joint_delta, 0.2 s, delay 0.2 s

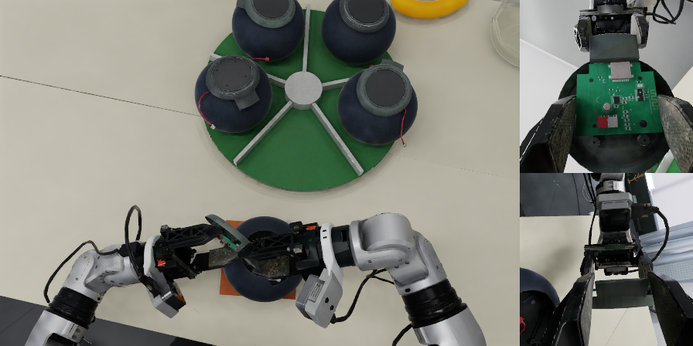R joints -68 -50 49 12 32 -54 68, 230 4 223, -30 88 -37, 24 44 86, 38. L joints -19 39 -14 9 22 -66 -1, 251 48 194, 31 -88 36, -22 -43 -88, 56. Camera 140 -23 842, 32 7 -95, 21 -98 0

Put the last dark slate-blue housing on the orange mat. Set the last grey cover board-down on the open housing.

R501503499500500499503482 L499498501501502498500519
